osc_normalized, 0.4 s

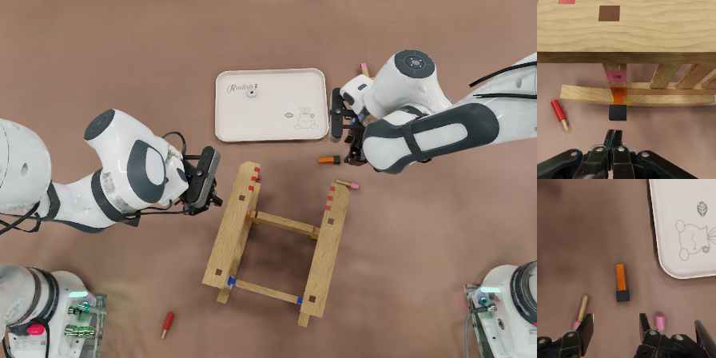R 347 -175 80, -1 16 -99, 100 -7 -2, 49. L 212 150 96, -13 -45 -88, -96 28 0, 0. Camera -82 7 1034, 35 2 -94, -1 -100 -2

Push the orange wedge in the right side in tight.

[-0.001, -0.002, -0.040, 0.010, -0.011, 0.085, -0.17, 0.000, 0.000, 0.000, 0.000, 0.000, 0.000, 1.00]
